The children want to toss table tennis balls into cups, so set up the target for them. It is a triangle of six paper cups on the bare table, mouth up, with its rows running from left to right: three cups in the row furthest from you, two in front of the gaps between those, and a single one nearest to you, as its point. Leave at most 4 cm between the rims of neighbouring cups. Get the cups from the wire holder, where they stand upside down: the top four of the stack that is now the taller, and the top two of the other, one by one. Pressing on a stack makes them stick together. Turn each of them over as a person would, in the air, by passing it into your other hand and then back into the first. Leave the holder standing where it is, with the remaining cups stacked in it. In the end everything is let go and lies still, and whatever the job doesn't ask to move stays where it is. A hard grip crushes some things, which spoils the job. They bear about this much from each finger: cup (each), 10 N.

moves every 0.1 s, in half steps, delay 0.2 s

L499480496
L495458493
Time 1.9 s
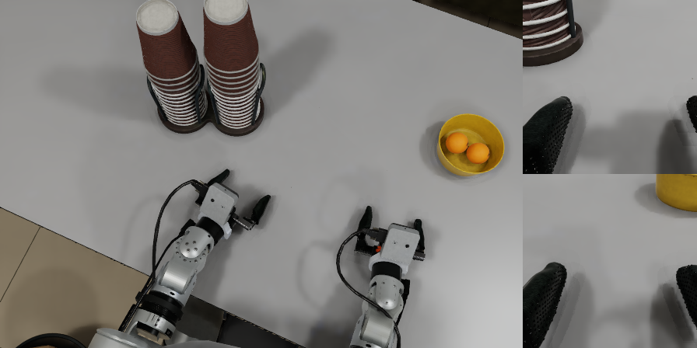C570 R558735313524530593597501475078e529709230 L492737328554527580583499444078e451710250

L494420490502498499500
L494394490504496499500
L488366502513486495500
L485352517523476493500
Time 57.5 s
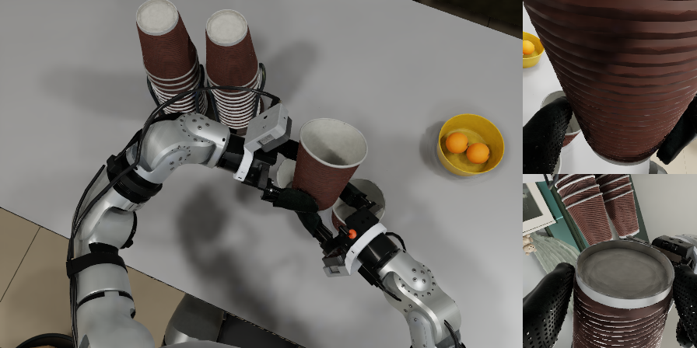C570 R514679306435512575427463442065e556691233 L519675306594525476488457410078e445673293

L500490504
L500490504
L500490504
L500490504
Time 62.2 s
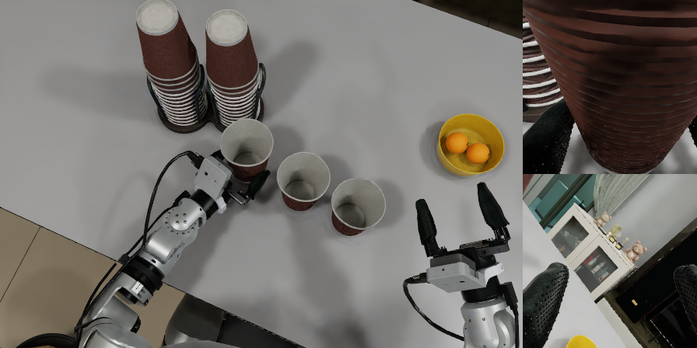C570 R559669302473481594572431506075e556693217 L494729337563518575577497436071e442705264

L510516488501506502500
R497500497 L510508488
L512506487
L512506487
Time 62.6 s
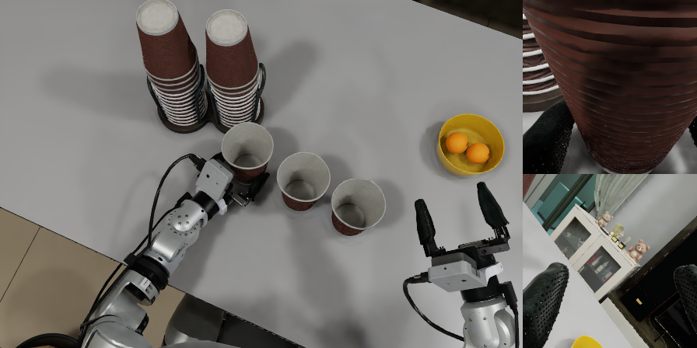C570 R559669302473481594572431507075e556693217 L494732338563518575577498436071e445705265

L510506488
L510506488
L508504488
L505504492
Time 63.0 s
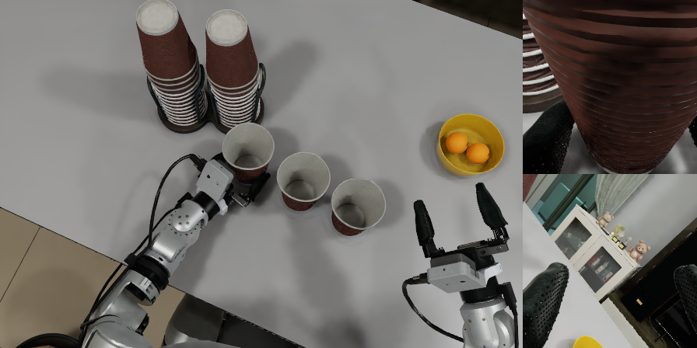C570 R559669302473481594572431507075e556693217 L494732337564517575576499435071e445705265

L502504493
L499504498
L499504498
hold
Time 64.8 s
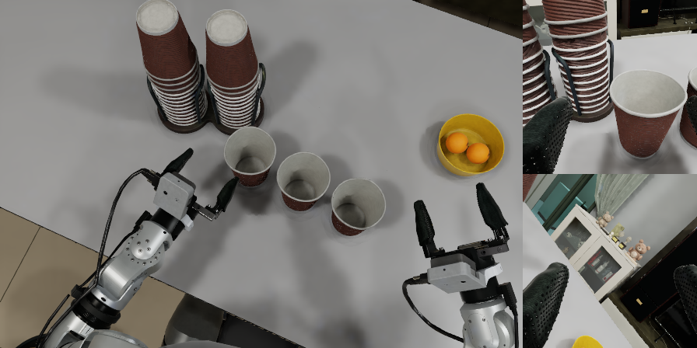C570 R559669302473481594572431507075e556693217 L477698329546506589589502454077e429701254

L413392602524444489500
L417416596518450491500
L423432585514456492500
L447462552509472496500
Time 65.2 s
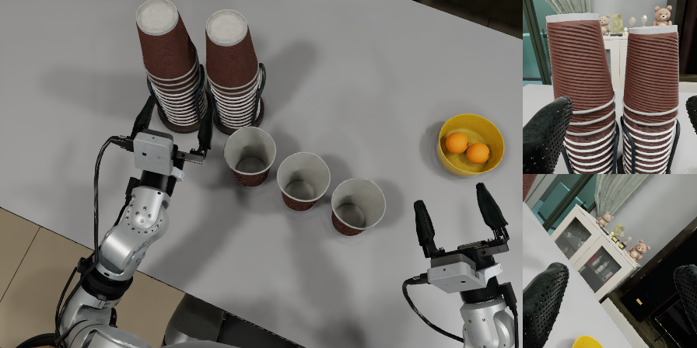C570 R559669302473481594572431507075e556693217 L465677345517488598599501483077e435701265

L467482526506484498500
L482492505504492499500
L490488502
L492490501
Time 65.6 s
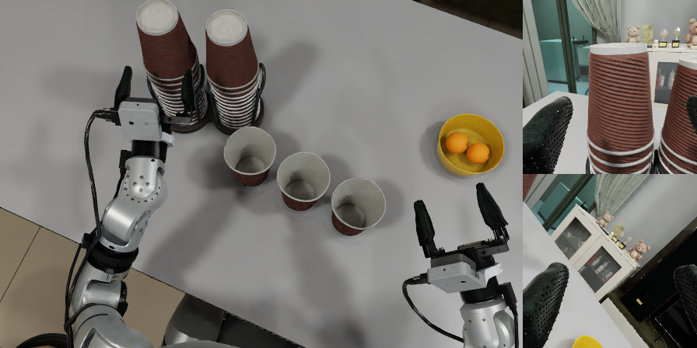C570 R559669302473481594572431507075e556693217 L460673352506485599600500494077e438699272

L492490501
L494490500
L496492501
L498494501
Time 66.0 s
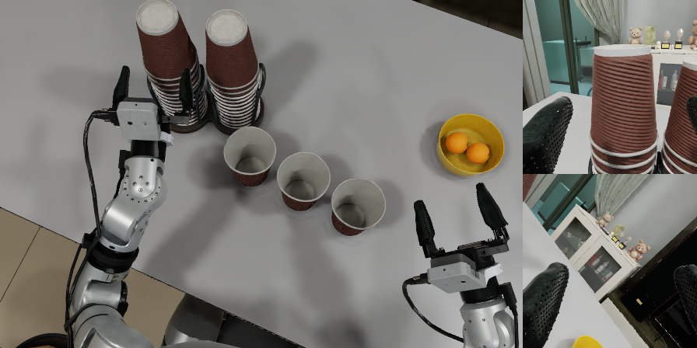C570 R559669302473481594572431507075e556693217 L459673352505484599600500495077e438699272

hold
hold
hold
hold
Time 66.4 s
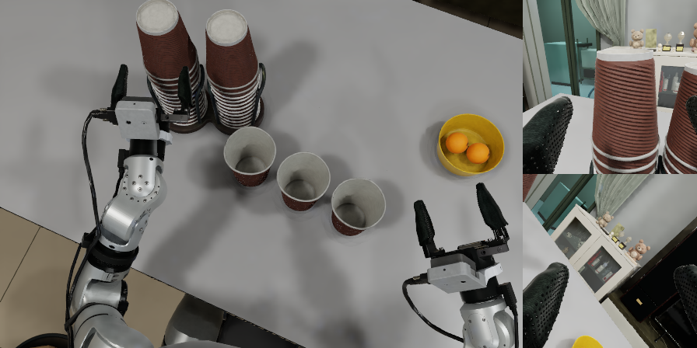C570 R559669302473481594572431507075e556693217 L459672352504484599600500496077e438699273

L502508527
L503514557
L505516573
L505518573
L504514561
L505512552
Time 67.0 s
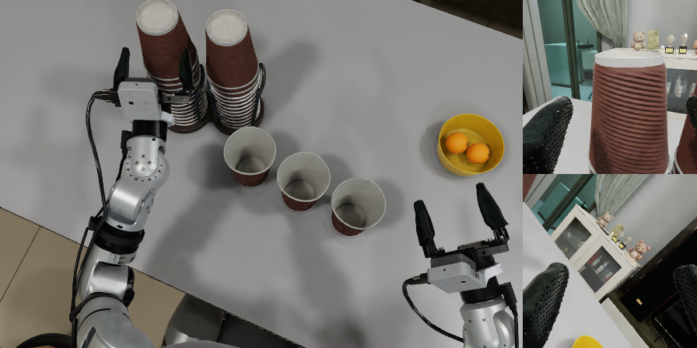C570 R559669302473481594572431507075e556693217 L459673363503483598600499497077e441696278

L504508539
L506506532
L505504518
L507502508
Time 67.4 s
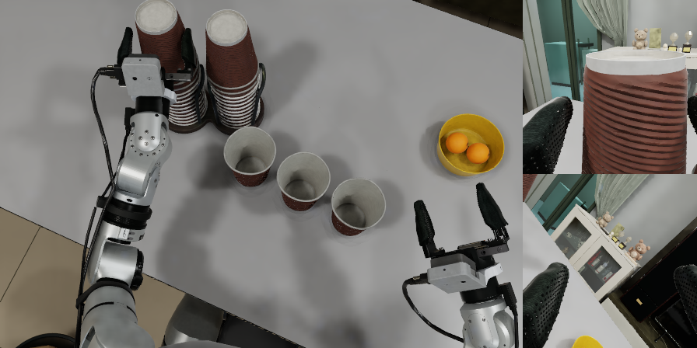C570 R559669302473481594572431507075e556693217 L459674370503484599600499497077e444693282

L507500502
L506498500
L508498499
L508496499
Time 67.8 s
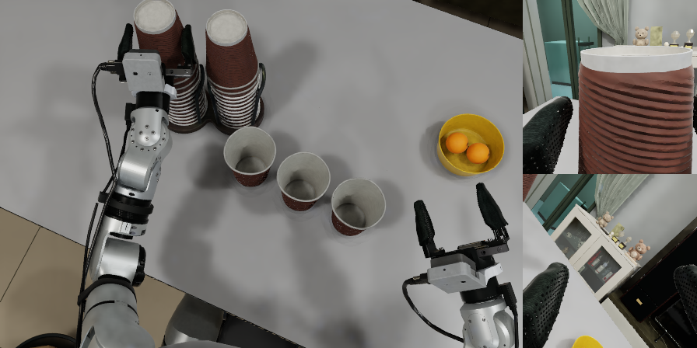C570 R559669302473481594572431507075e556693217 L459675371503484599600500497077e445693283

L506496500
L504496500
L504498499
hold
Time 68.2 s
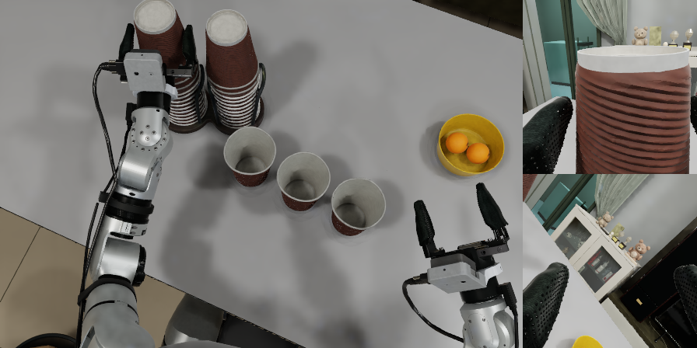C570 R559669302473481594572431507075e556693217 L459675371503484599600500496077e445693283

hold
hold
hold
L498502501498500501495
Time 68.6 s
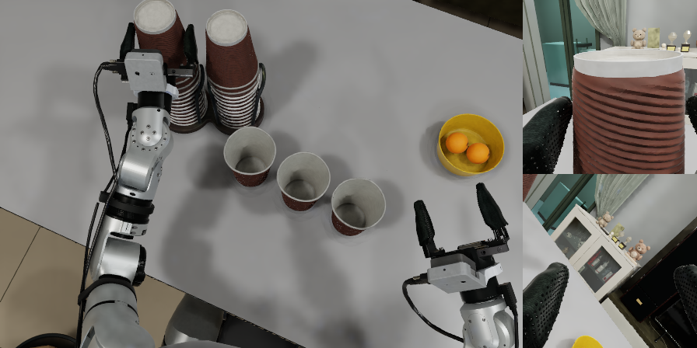C570 R559669302473481594572431507075e556693217 L460674371504484599600500496077e445692283

L500502500498500501495
L498502501498500501495
L498498501500500500495
L498500501500500500495
hold
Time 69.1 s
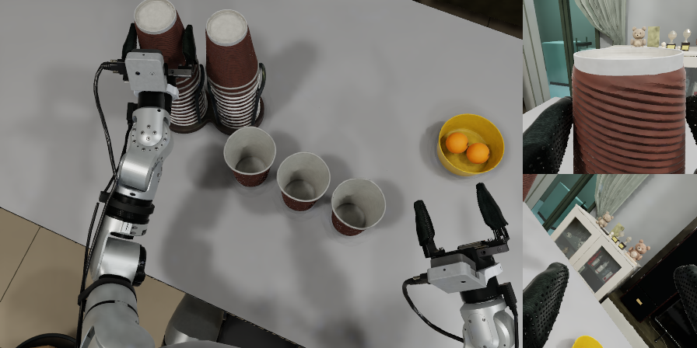C570 R559669302473481594572431507075e556693217 L460675371504484599600500496071e445692283

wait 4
L500478500
L500456500
L500412500
L502382499
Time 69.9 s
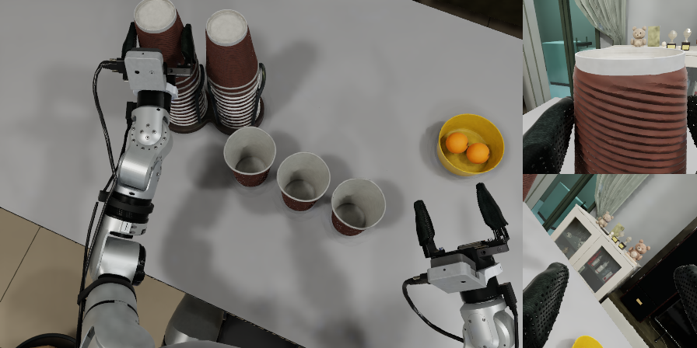C570 R559669302473481594572431507075e556693217 L460672371504484599600501496071e445690285

L502374495499502498500
L503386490
L511432457503516503500
L523468425508530505500
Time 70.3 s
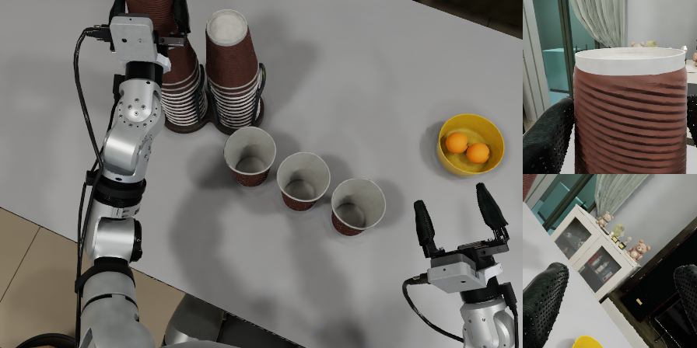C570 R559669302473481594572431507075e556693217 L460649371505482598600500495070e444683289

L539494384520546507500
R498500501 L552492362526554507500
R480500499498488501500 L572506359533562509500
R460500496496478501500 L588514367537568507500
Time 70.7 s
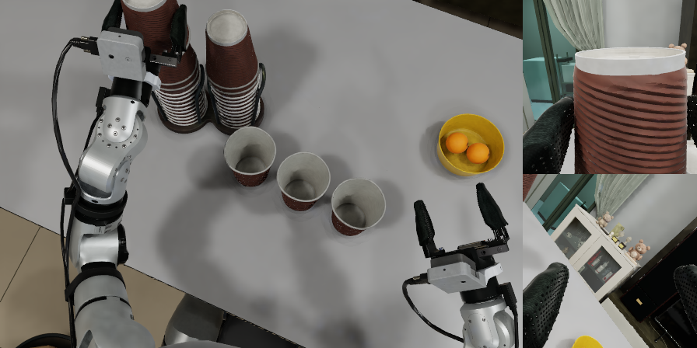C570 R559669302473481594572431507075e556692217 L464648356526477594597506475071e438686284

R431502492490464502500 L605530383541574506500
R411504491488454502500 L613540392543574507500
R399502489486448503500 L619552398545576511500
R397504488487446505500 L619564403544576513500
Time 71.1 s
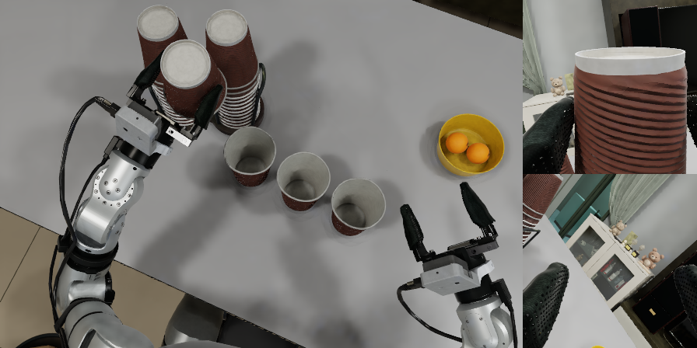C570 R550669301458485589570432522075e557692218 L482653334563461567577519439070e435696273

R397506488484446504500 L619572403540576515500
R399506487484448504500 L618578401538574515500
R402508491485452506500 L609572409535568512500
R406506495485456506500 L597568418530562512500
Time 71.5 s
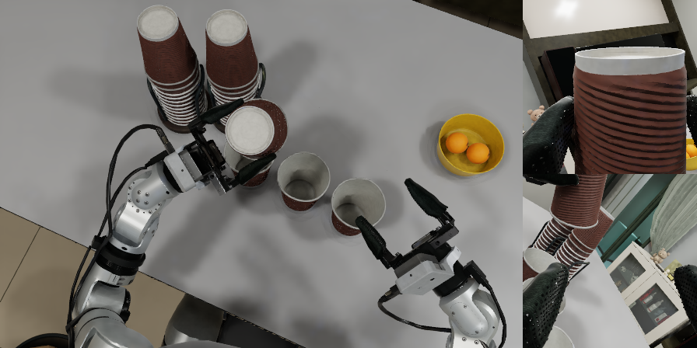C570 R533669299432490573560435547075e558691222 L503664318587455521541541419071e441701271

R416502511489470504500 L563548446520540507500
R427500522493484503500 L533530468510522505500
R442500527496494501500 L510514488503508501500
R452500527 L506504493
